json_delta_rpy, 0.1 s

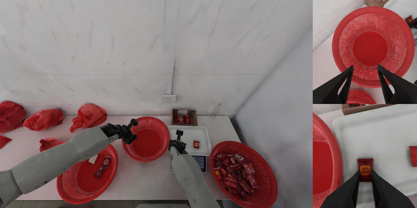R 488 -79 99, 48 -13 -87, -26 -97 0, 27. L 517 218 190, 35 -35 -87, -71 -71 0, 61. Base. Camera 159 61 912, 66 0 -75, 0 -100 0

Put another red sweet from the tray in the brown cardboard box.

{"right": {"position": {"x": 0.3, "y": 0.0, "z": -0.3}, "rotation": {"roll": 0.1, "pitch": 0.0, "yaw": -0.2}, "grip": 0.25}}
